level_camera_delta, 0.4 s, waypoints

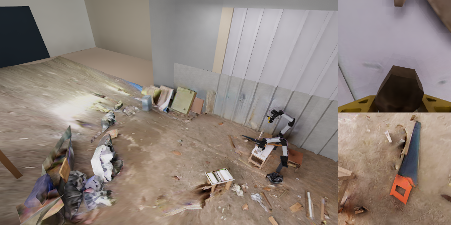R 1761 1784 2260, -42 89 19, 40 0 92, 94. L 1501 2043 1821, 18 96 21, -72 -2 69, 30. Camera 2089, 0 58 81, 100 0 0

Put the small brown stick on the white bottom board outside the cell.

R500500500 L503510503501500497512
